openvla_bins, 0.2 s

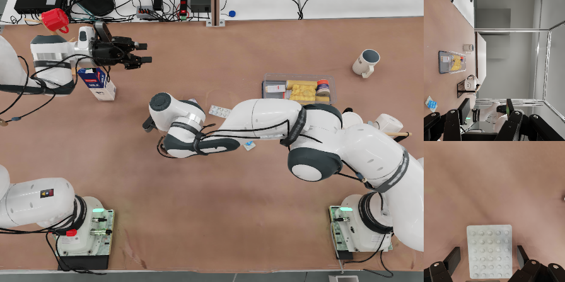R -153 9 1104, 1 36 93, 56 -78 29, 86. L -221 -299 863, 100 -3 -1, -2 -36 -93, 61. Camera 1038, -2 -36 -93

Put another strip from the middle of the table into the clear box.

128 128 128 128 128 128 249 128 128 128 128 128 128 173
